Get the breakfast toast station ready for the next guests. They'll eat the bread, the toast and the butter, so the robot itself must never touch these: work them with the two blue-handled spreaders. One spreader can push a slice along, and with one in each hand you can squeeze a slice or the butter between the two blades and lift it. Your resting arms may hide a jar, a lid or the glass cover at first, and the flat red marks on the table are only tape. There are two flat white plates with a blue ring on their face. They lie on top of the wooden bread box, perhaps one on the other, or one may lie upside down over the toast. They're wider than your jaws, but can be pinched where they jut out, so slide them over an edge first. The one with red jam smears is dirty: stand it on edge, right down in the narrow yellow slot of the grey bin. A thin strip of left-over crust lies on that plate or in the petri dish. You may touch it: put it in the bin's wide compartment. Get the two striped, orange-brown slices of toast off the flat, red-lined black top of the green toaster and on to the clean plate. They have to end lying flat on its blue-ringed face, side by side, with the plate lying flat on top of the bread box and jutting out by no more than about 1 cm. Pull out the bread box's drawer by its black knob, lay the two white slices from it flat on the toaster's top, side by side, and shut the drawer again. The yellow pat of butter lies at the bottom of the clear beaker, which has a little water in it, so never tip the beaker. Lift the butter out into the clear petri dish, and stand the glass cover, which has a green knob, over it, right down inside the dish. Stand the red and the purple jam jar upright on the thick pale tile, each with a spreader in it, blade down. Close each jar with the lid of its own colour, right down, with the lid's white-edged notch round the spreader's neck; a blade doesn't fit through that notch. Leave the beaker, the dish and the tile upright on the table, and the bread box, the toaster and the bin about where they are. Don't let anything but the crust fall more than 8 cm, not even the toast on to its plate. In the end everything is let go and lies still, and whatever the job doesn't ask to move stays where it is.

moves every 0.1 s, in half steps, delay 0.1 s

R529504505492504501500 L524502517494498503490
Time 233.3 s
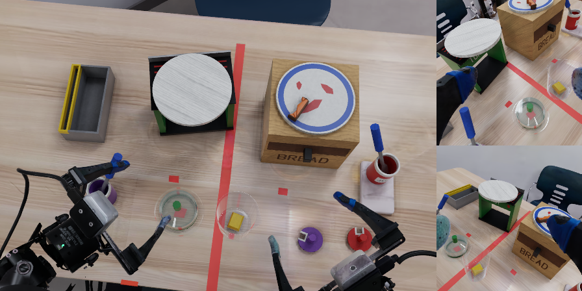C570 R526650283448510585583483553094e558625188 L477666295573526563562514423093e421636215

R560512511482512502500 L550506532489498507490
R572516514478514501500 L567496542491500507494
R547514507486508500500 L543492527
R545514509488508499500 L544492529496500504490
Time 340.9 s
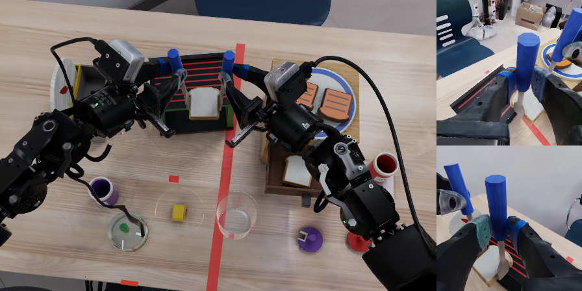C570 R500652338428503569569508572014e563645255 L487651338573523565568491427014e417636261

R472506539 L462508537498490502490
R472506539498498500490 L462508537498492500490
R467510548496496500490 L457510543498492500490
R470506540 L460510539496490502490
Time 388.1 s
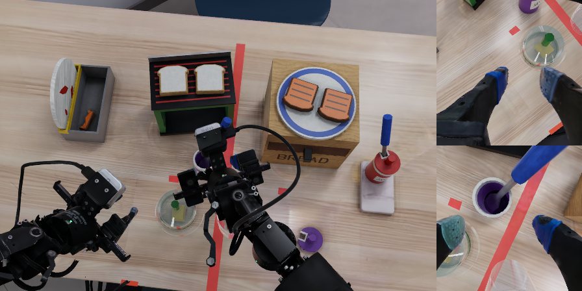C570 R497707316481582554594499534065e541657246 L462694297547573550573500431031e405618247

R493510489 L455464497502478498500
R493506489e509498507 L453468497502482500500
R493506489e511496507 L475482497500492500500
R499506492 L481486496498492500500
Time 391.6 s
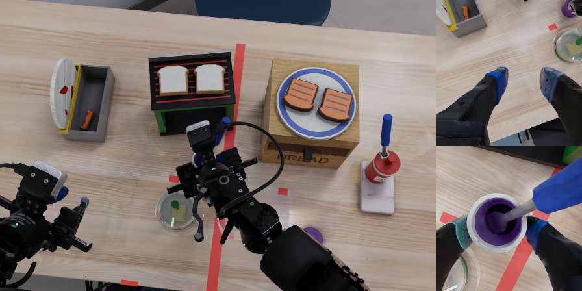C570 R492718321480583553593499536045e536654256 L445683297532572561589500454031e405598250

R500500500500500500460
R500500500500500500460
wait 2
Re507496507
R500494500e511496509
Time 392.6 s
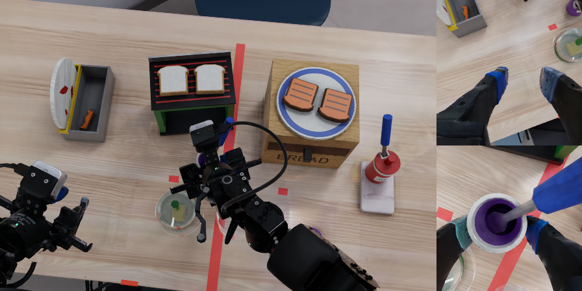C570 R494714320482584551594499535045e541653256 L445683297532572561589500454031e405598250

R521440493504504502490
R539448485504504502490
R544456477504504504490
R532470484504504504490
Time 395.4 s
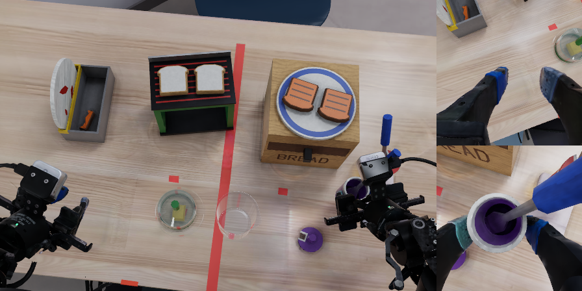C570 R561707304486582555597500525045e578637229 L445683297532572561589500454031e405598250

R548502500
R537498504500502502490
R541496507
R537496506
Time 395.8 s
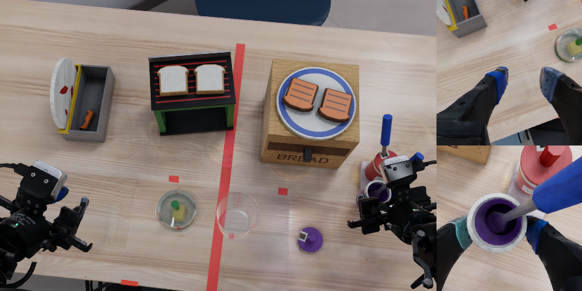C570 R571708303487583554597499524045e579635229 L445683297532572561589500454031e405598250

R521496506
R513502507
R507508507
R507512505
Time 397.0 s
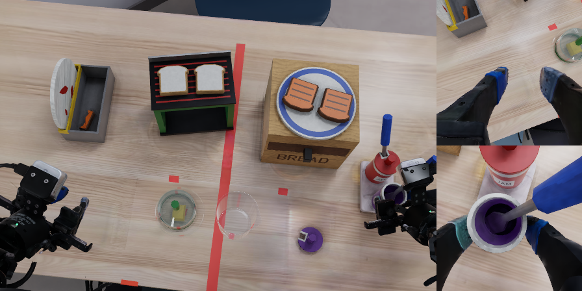C570 R578712303489583554597498522045e579637231 L445683297532572561589500454031e405598250

R493498505
R493498505
R494500503
R496498504
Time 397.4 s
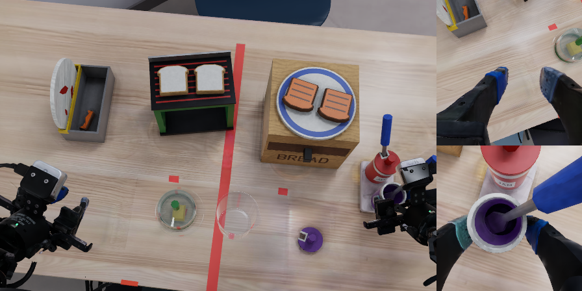C570 R578712303488583555597499523045e579637231 L445683297532572561589500454031e405598250

hold
hold
hold
hold
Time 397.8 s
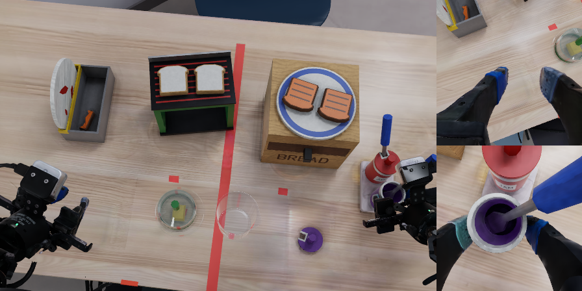C570 R578712304488583555597499522045e578637232 L445683297532572561589500454031e405598250

R498504504
R497510508
R497512510
R499512508502498502490
R501510506
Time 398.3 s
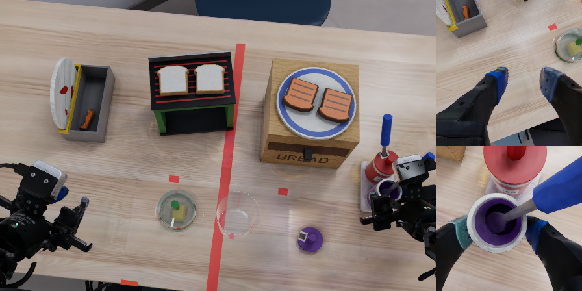C570 R577713306487582555597500523045e577639233 L445683297532572561589500454031e405598250

R504512500
R502508500
R502504500
R500504496498500498507
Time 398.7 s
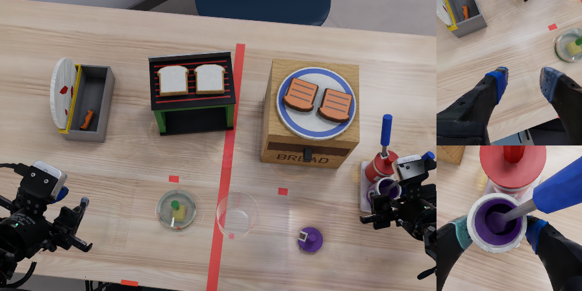C570 R577715306487581556597500523045e576640234 L445683297532572561589500454031e405598250

R500504496
R500504496498500498517
R502504496498500498517
R502504496498500498511
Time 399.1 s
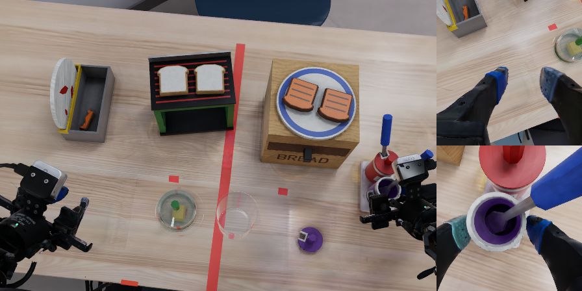C570 R577715306487582556597500523060e576639234 L445683297532572561589500454031e405598250

R500502496
R502478486
R505454475
R510442469500498498500
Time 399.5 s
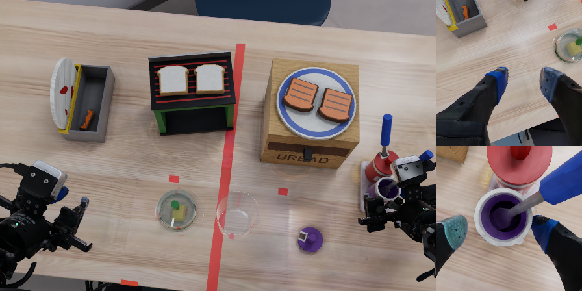C570 R577711304487582555597500522061e578636232 L445683297532572561589500454031e405598250

R503442471500494500500
R481452474500480498492
R467462476498468496492
R457472477498462496488
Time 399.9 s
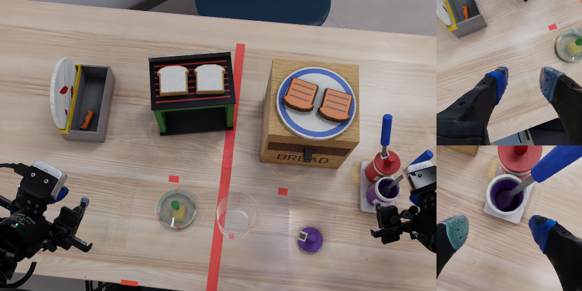C570 R576703299484583554595499530056e583628227 L445683297532572561589500454031e405598250

R455478477498462496492
R453488475496462496488
R453494475496460496492
R455500475496460496490
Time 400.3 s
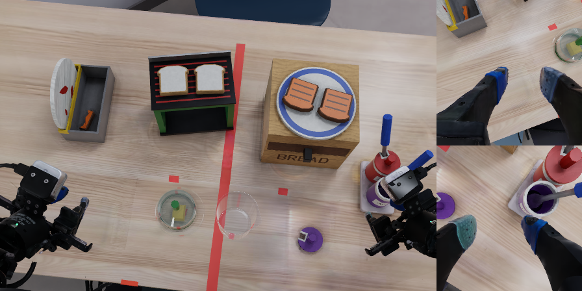C570 R566700293472585544582498557040e585624227 L445683297532572561589500454031e405598250

R457504479498462496494
R455512481498462498492
R453518479498462498495
R453526479496464498500
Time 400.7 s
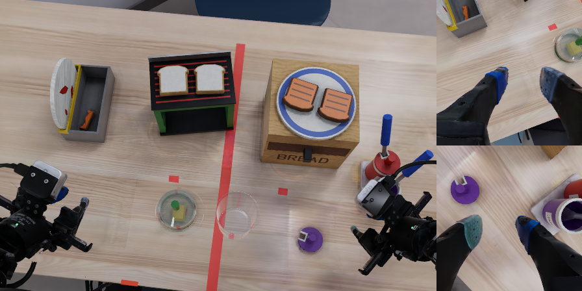C570 R559702289465587534566497575031e585625228 L445683297532572561589500454031e405598250

R455532481496464498500
R473520491498480500500
R481520492500484500500
R481522492500482498500e498506520
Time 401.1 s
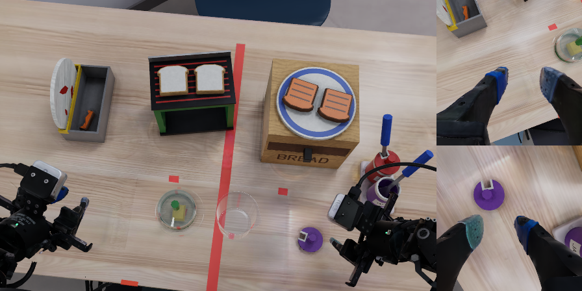C570 R552707286460588525547497588030e583630230 L445683297532572561589500454031e405598250

R477524489496482498500e499504524
R485518494498486498500
R492510499500492500500
R494512499
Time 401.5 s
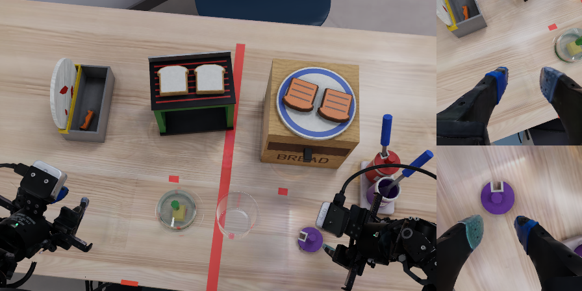C570 R548711283458589519538499592030e582632233 L445683297532572561589500454031e405598250

R494512501500496500500
R492512501e500498518
R492512501e502494520
R496512502500498500500
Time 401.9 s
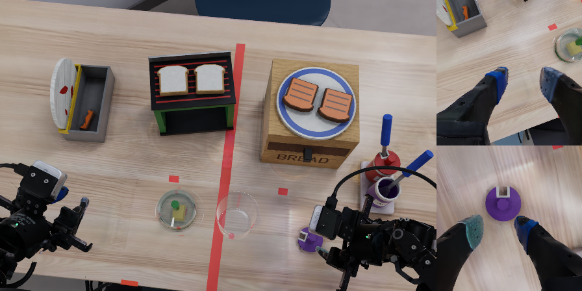C570 R546714283457589517536499593030e581633235 L445683297532572561589500454031e405598250

R500510504
R498506502
hold
hold
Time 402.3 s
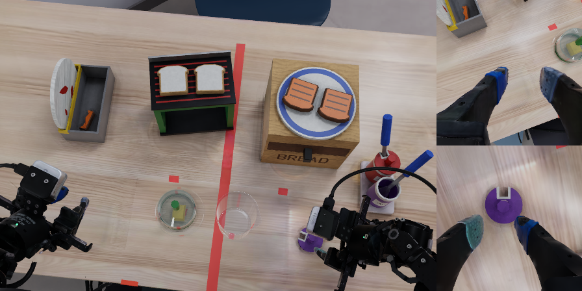C570 R546715283457589517535499594030e581633236 L445683297532572561589500454031e405598250

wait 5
R494510503
R489522507
R487526508
R491524507502502498500
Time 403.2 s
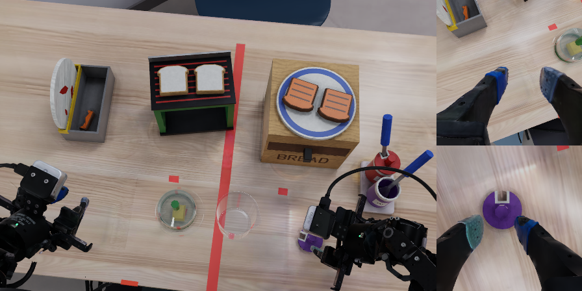C570 R544719284457589517535499594030e579635238 L445683297532572561589500454031e405598250

R495520505
R494516503e496502517
R498510500500500500484e502494518
R500502504500500500484
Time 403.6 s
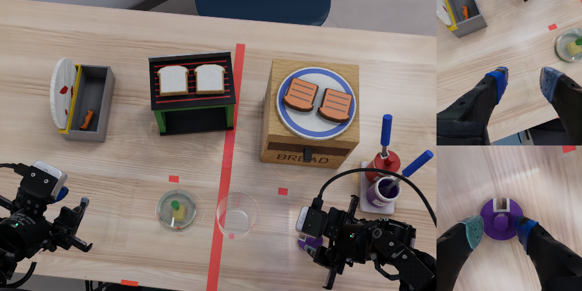C570 R542722285458589517535498594023e578637240 L445683297532572561589500454031e405598250

R502500502500502500477
R504500500500502500485
R504500498500502500488
R502500498500502500488
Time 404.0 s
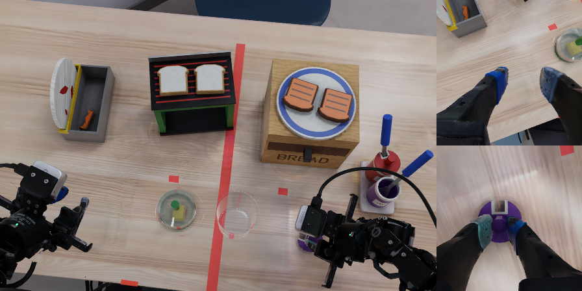C570 R542722286457589518535498593012e578637241 L445683297532572561589500454031e405598250

R500500500500500500488
hold
R502480500
R502460500500502500490
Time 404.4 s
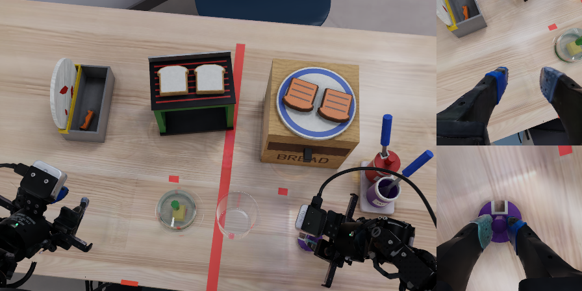C570 R542721286458589518536498593012e578636240 L445683297532572561589500454031e405598250

R506452503500514500490
R509454507500524502490
R517462508500532500490
R521464512500536500490
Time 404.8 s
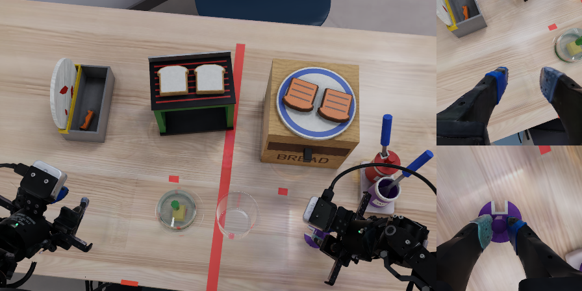C570 R545712287461589525551499586012e582630237 L445683297532572561589500454031e405598250

R521466510500538500490
R521468510500538500490
R521472510500538500490
R521472510500540500490
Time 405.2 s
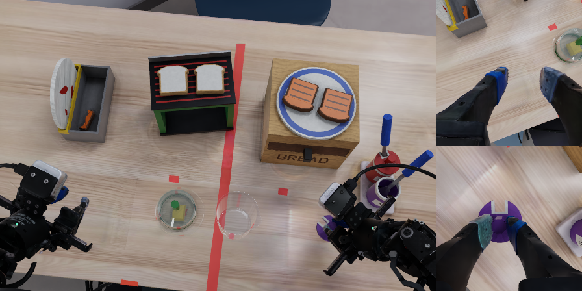C570 R550706289469589535573499568012e585626234 L445683297532572561589500454031e405598250

R521474510498540500490
R519476510498538500490
R521478512500538500490
R521480510500540500490
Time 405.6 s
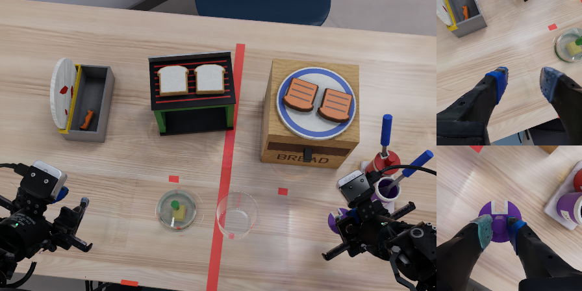C570 R554701292480589541590499544012e586623232 L445683297532572561589500454031e405598250

R523482509500540500490
R521482510500538500490
R523484511498538500490
R521486512500540500490
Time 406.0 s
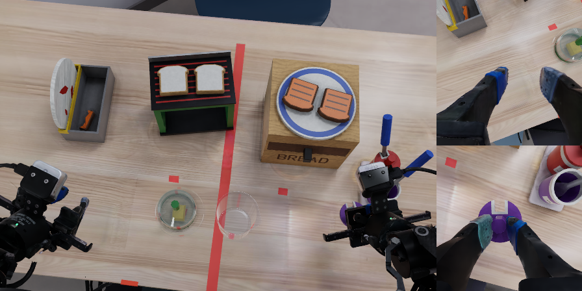C570 R559698294491589545598499520012e586622231 L445683297532572561589500454031e405598250

R520490512500540500490
R518492512500538502490
R516494512500538502490
R520494514500540500490
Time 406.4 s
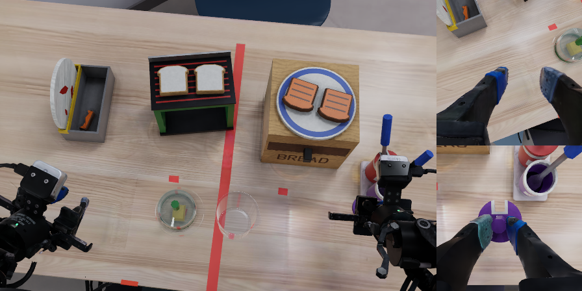C570 R565696296507589545599498487012e585625231 L445683297532572561589500454031e405598250

R518496512500540502490e481540494
R520496516500540502490e468560484
R521504510498542502490
R519508508498542502490
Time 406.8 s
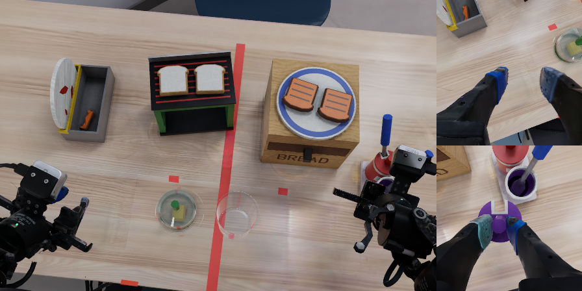C570 R568695300518589543593499465012e580633230 L445683297532572561589500454031e405598250

R519512504498546504490
R521512508498544504490
R519512508498540504490
R517510510500534502490
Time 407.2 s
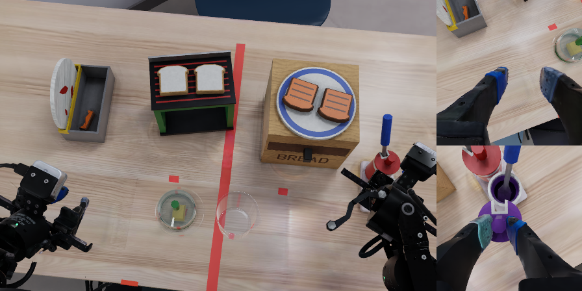C570 R573697301530589534577498436012e563651229 L445683297532572561589500454031e405598250

R511508509500526502490
R505512505500514504490
R505512505500508502490
R506514503e463514510
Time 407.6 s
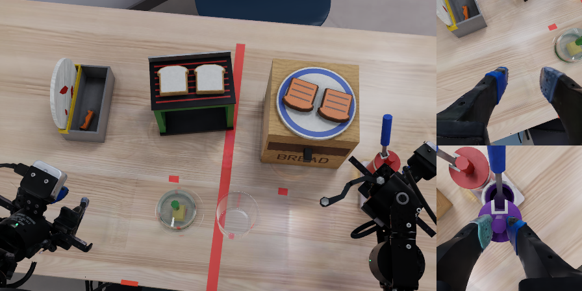C570 R574699302533590530569499427012e554655232 L445683297532572561589500454031e405598250

R505512507e455516513
R498512504500504504490
R500506502
hold
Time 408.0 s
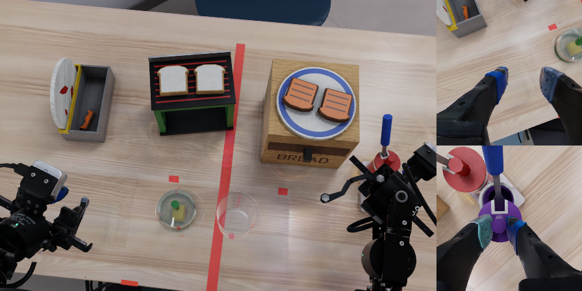C570 R575701303533590530567499426012e550657234 L445683297532572561589500454031e405598250

hold
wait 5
R503504506
R505510511
R507510511500500498490
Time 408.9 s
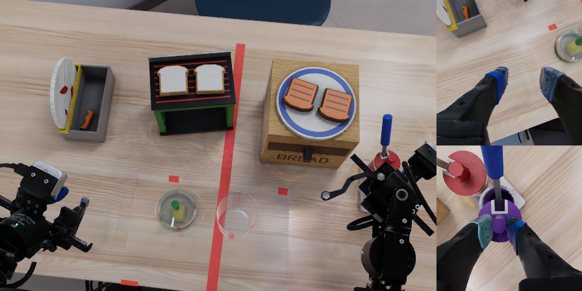C570 R576701304534589530567499426012e549657235 L445683297532572561589500454032e405598250

R507510509e470506516
R505508507e466506516
R501508508
R505508505
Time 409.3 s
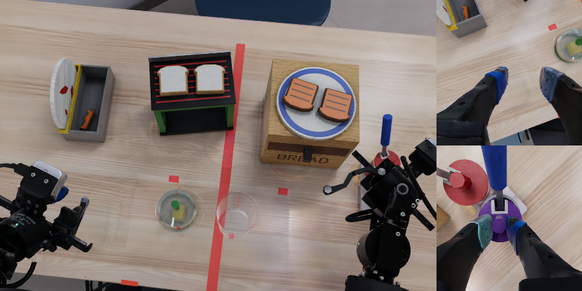C570 R577703306534589530567499426012e545658238 L445683297532572561589500454032e405598250

R504508504
R502510500
R500510502e483502506
R500506500e483502506
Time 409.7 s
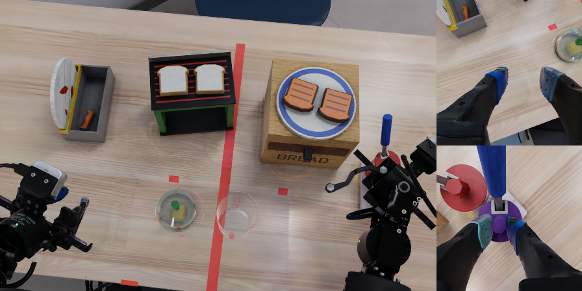C570 R578704307535589530567499426012e545658239 L445683297532572561589500454032e405598250

R498504498
R498504496
R498504496
R498504498
R498504498
R498504498
hold
R498502498500500502514
R498502500
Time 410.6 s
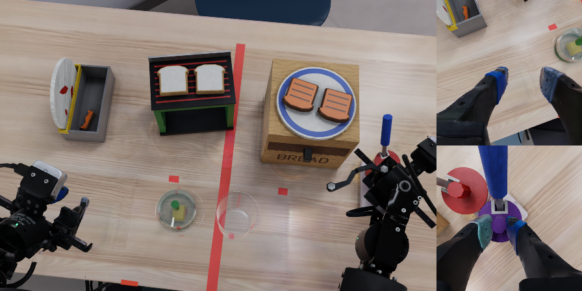C570 R578704307535589530567499426013e543658240 L445683297532572561589500454032e405598250

R500502500500500500510
R502498500
R502496502
hold
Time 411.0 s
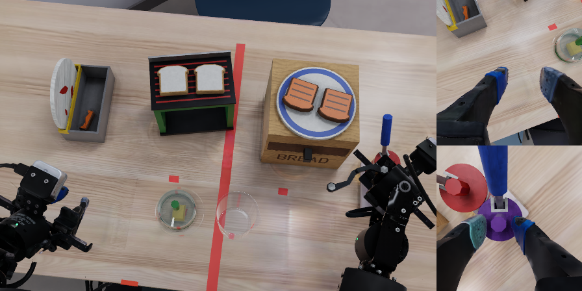C570 R578705307534589530567499426025e543658239 L445683297532572561589500454032e405598250

R495474495
R488450487
R490440483504494498500
R493444479505488495500e498502466
R502452464507476493500e504500445
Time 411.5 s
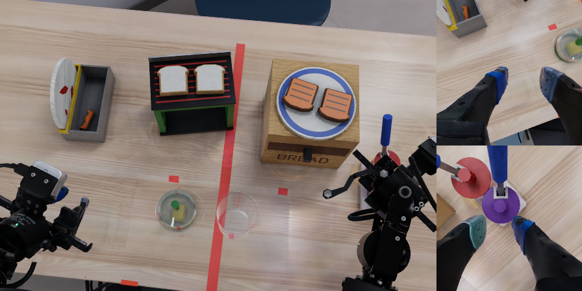C570 R575697304533589531569500427025e543658236 L445683297532572561589500454032e405598250

R505456457511470493500
R506462451509466493500
R509458455511466491500
R511458456511466489500
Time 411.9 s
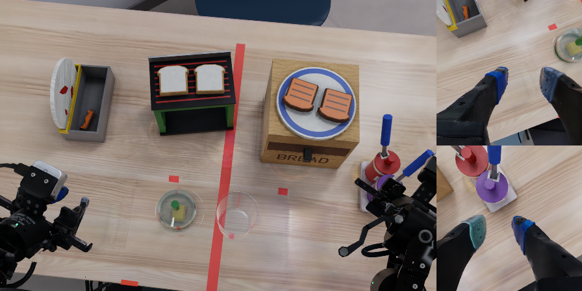C570 R575689294527586545585501447025e545656221 L445683297532572561589500454032e405598250

R507458455511466491500
R505472473505480493500
R505488491502496496500e512490482
R502496502
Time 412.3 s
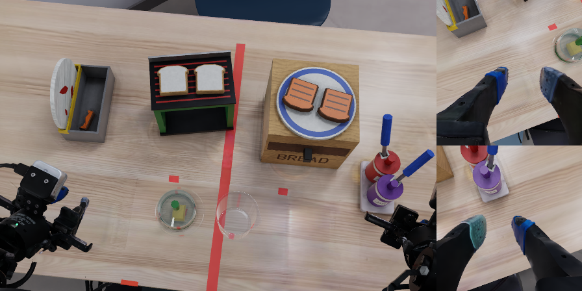C570 R576684288523583552591500460025e547653212 L445683297532572561589500454032e405598250

hold
hold
hold
hold
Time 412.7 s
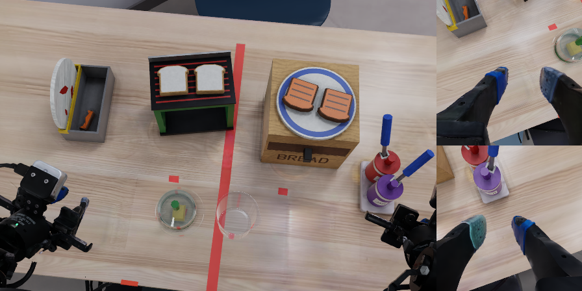C570 R576684288523582552592500460025e548653211 L445683297532572561589500454032e405598250

hold
hold
hold
hold
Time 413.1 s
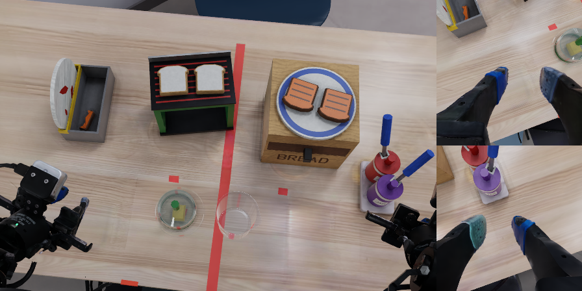C570 R576684288523582552591500460025e548652211 L445683297532572561589500454032e405598250

hold
hold
hold
hold
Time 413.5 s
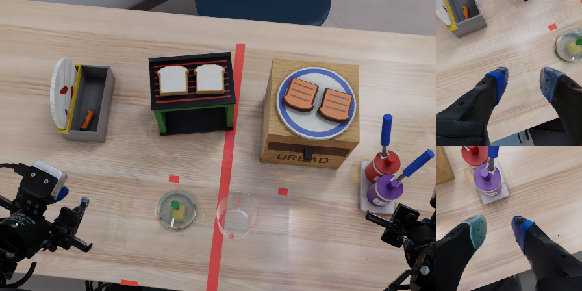C570 R576684288523582552591500460025e548652211 L445683297532572561589500454032e405598250

hold
hold
hold
hold
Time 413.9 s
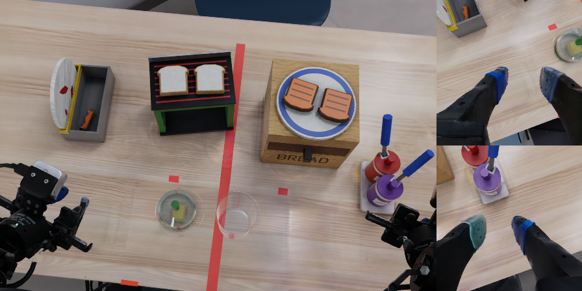C570 R576684288523582552591500460025e548652211 L445683297532572561589500454032e405598250

done
